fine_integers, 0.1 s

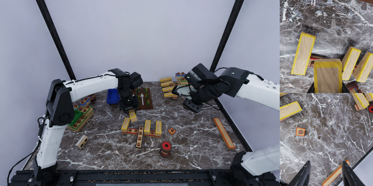R 244 -216 229, 49 12 -86, 75 -57 35, 42. L 286 53 120, 1 -18 -98, 24 -96 17, 31. Camera -179 3 660, 76 1 -65, 0 -100 -1
24433,-21570,22900,25553,13857,7681,4203,28604,5251,12010,29436,3592,-237,3089

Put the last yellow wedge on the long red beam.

20507,-23199,20410,29504,11569,6715,4172,29415,4235,8485,30929,-1566,2463,0
